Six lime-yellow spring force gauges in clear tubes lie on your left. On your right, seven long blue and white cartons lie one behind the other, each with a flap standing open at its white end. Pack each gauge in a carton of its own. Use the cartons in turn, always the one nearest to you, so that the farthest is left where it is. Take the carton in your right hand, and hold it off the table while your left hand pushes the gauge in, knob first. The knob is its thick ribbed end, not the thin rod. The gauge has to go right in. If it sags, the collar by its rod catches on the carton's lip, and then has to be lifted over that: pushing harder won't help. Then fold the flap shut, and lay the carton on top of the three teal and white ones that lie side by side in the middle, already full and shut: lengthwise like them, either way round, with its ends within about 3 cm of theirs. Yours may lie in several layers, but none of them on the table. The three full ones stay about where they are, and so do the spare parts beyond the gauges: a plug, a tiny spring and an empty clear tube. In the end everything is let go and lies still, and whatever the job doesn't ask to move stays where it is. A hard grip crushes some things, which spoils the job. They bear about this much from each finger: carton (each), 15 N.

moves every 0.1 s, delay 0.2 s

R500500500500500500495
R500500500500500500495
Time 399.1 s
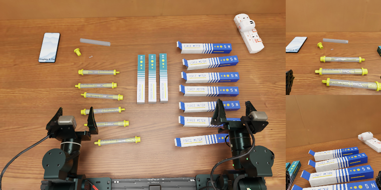C570 R571657297502505600599514497096 L446659295500511599600502500097

R500500500500500500495
R500500500500500500495
R500500500500500500495
R500500500500500500495
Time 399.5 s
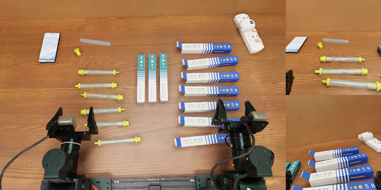C570 R571657297502505600599514497089 L446659295500511599600502500097

hold
hold
hold
hold
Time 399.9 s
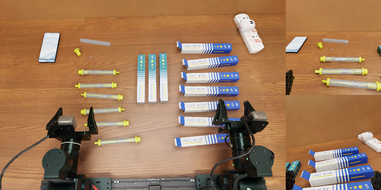C570 R571657297502505600599514497086 L446659295500511599600502500097

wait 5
R500500499498497500495 L501500500498503500486
R500501499496494499495 L502500501495505500486
R498499497493488498495 L506501502491510501474
R493494496491481498495 L512497503488515501480
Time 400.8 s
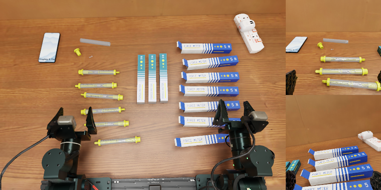C570 R573660297502510600599514497081 L445662295500516599600501500079

R488487494491476497495 L518488504489519502476
R482484493492471496495 L522486505490522502485
R480484492494469495495 L522487506490522503493
R480484491495469494495 L521487506490522504500
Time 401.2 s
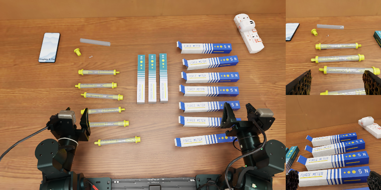C570 R576661295491525597599515505075 L447663296511531594599500488050

R482483491496469492495 L520486506491522505500
R485480493499470490495 L519485507493521506500
R490479494502471487495 L518485507493520506500
R494479495503472485495 L517485508493520507500
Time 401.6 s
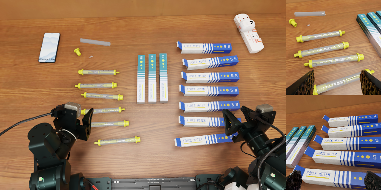C570 R573662291467541585594522526069 L453664297528547584595499469050

R498481497505473483495 L517485508494521507500
R502482499506474482495 L518485509494521507500
R503485499506475482495 L518486509495521508500
R505488499505476482500 L517486510495521508500
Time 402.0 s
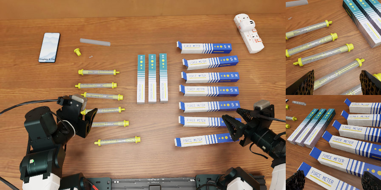C570 R570660287449551569585522547062 L457665297538562569589497454050

R506492498503477482500 L516487510495520509500
R507494496502477481500 L515487510496520509500
R507496496501477482500 L514488511496520510500
R505498495500477482500 L512490511496519511500
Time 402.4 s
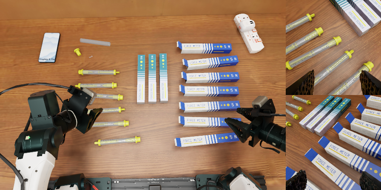C570 R572658286440558555575517564060 L462665298545573551578496437050

R504499495499477483500 L512489512497518512500
R504499494498477483500 L511491512497518512500
R505499494498478484500 L510492513497518513500
R505499493498478484500 L510493512497518513500
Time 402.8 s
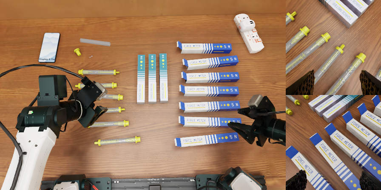C570 R572658284439569539561510579060 L466664299546582534565495424050

R505500493500479484500 L510493512498518513500
R505500493503479483500 L510493512498517513500
R505499493505479483500 L510494513498517514500
R504498493506479483500 L510495513498517514500
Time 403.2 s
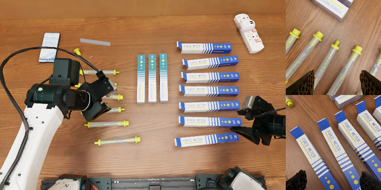C570 R573658281443578525545504589060 L470664300539590518550496414050

R504499493504479483500 L510498513499517514500
R504500492502480483500 L509501512499517515500
R505509492497480483500 L509509512499517515500
R505516492492480483500 L509517512499517515500
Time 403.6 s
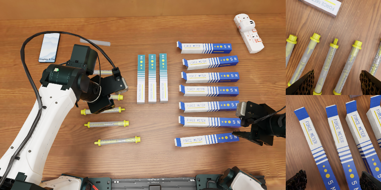C570 R574659280451586516526497597060 L474664301528596507534497406050

R506527492494481483500 L508527511499517515500
R507536493496481484500 L507533510499517516500
R505528491497487489500 L504522509501512511500
R503526491497489491500 L502522508501510509500
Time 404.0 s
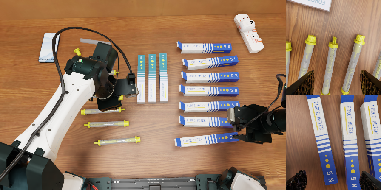C570 R575666279464593505506497600060 L477673302514599499517497402050

R503526494499490492500 L501523506501508508500
R501526494499490493500 L501528503499508508500
R500517494498493495500 L500523499498506506500
R500514495499495497500 L499518500498504504500
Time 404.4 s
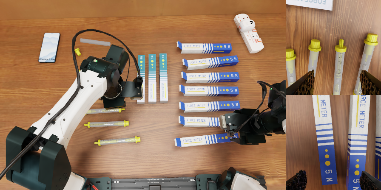C570 R575675278472596500496498600060 L478680305505600500509500400050

R500514497499497498500 L500516500499502502500
R499514496 L500518500
R499512496 L500517498
R499512496 L501515498
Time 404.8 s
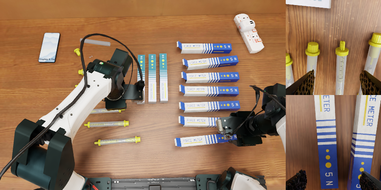C570 R576679277474597500494498600060 L477685305503600500507500400050

R499510497 L501513499
R499510497498498500500 L501513499
R499510497 L501514499
R498510497 L501513498
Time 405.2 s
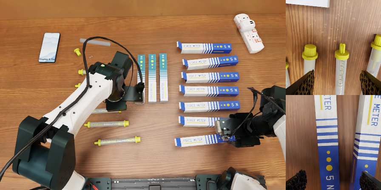C570 R576681277474597500494498600060 L477687305503600500507500400050

R498507496498498500500 L501510498
R498505497 L501507499
R499503497 L501506499
R499503497 L501506499
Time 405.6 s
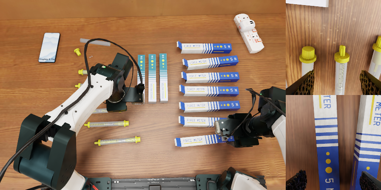C570 R576683277474597500494498600060 L477689305503600500507499400050

R499503497 L501506499
R499503498 L501505499
R499503498 L501503500
R499502498
hold
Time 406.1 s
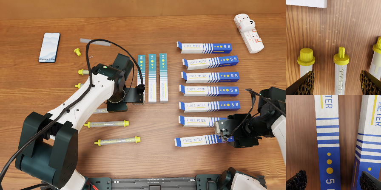C570 R576683277474597499493499600060 L477690304502600498506498400050

hold
hold
R499500500 L500503500
R498500499500500501500 L500506499
R498500499 L499507498
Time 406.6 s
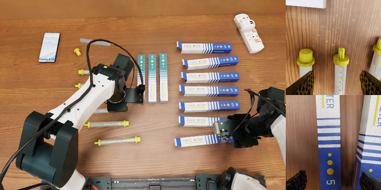C570 R575684277474597499492499600060 L477690305502600499506499400050

R497502498500500502500 L498508496
R496504498500500503500 L498507497
R495506498500500503500 L498507497
R494506499500501504500 L498507497
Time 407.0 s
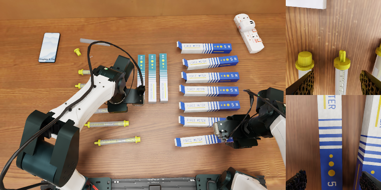C570 R575685276474597498491500600060 L477693304502600499505499400050

R494506499500501504500 L498507497
R493506499500501504500 L498507497
R494505500500501504500 L498506497
R494505500500501505500 L498506497
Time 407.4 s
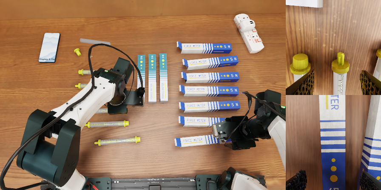C570 R574687275473596497491500600060 L477695304502600499505499400050

R493506500501501505500 L498506497
R493506499501500505500 L498507498500501500500
R494504499501501504500 L498506498
R495504500501501504500 L498506498
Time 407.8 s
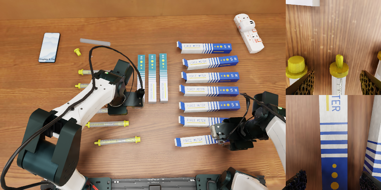C570 R573690274471596497491500600060 L477697303503600499505499400050

R496506501501501503500 L499506498
R496507501500501503500 L499507499
R496504500500501503500 L499505498
R496504501500501503500 L499505499
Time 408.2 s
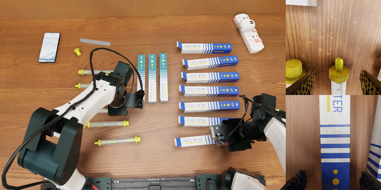C570 R573692274471596497490500600060 L477699303503600499504499400050

R497505501501501503500 L499506499
R497507501 L499507499
R497505500500501503500 L498506498
R497505501500501503500 L499503499
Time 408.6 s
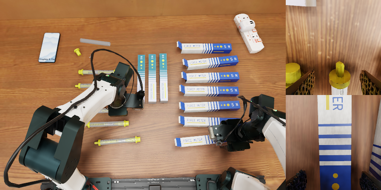C570 R573694274471596497490500600060 L477700303503600499504499400050

R497505501 L499501499
R497506501500502503500
R497504501
R497505501500502502495 L499501499499499500485
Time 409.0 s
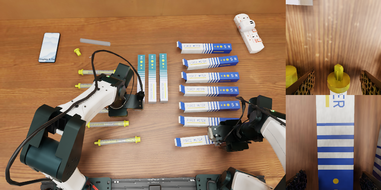C570 R573697274470595497490500600060 L477701303502600499504499400050

R497506501501502502495 L499500500499499500485
R497505500500502503495 L499500500500499500493
R496502500500501503495 L500500500500500500493
R497500501500501503495 L500499500500500500493
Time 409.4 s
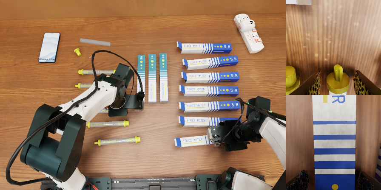C570 R573699274470595497490500600054 L477701303502600499504499400036

R497499501501502502495
R497499501501502502495
R497498502501502502495
R498498503501501502495
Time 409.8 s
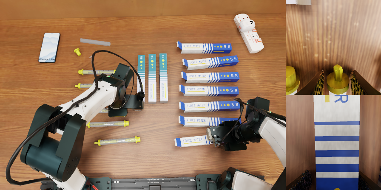C570 R573699274470595497490501600047 L477701303502600499504499400030

R499498502501501501495
R500498502501501501495
R501498502500501500495
R501499502500501500495
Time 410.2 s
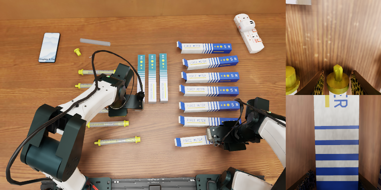C570 R572699274468595497490500600041 L477701303502600499504499400030

R501499502
R501499502
R501499502
R501499502
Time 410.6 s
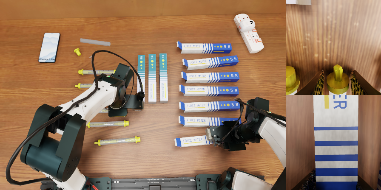C570 R572699274468595497491500600037 L477701303502600499504499400030

R501499501500500500495 L500500501500500500471
R501499502501500500495 L500500501500500500471
R501499502501500500495 L500500501500500500481
L500500501500500500481
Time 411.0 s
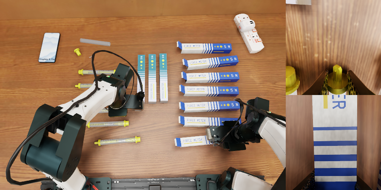C570 R572699274468595497491500600033 L477701303502600499504499400021

L501499501500500500481
hold
hold
hold
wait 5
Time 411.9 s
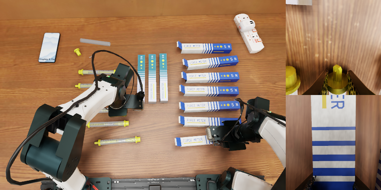C570 R572699274468595498491500600032 L477701303502600499504499400021

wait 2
R500494500500500500495 L499495499
R500488500500499500508 L499489499
R500473501 L500473501501498500490
R501461502 L501458503502496499490
